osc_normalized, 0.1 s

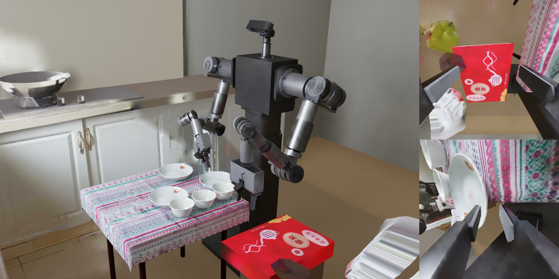R 303 -64 52, 13 67 -73, -14 -72 -68, 25. L 451 429 118, -1 0 -100, 1 -100 0, 80. Camera 1328 1484 878, -52 -78 -34, -83 56 0

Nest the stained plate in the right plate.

[-0.006, 0.003, 0.004, 0.000, -0.001, -0.006, 0.35, 0.000, 0.000, 0.000, 0.000, 0.000, 0.000, -1.00]
